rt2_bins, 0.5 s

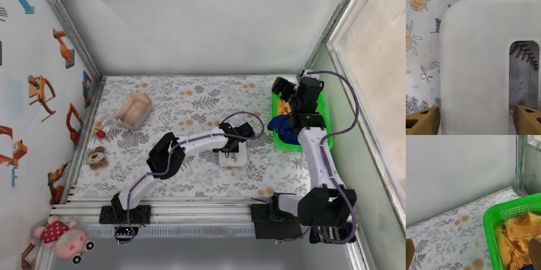R 404 -346 316, 92 -15 -36, -26 -93 -26, 93. L 293 -110 33, 37 2 -93, 0 -100 -2, 60. Camera -164 -1 952, 49 -1 -87, -1 -100 1

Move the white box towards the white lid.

0 128 128 128 128 128 128 0 131 134 189 120 122 126 95
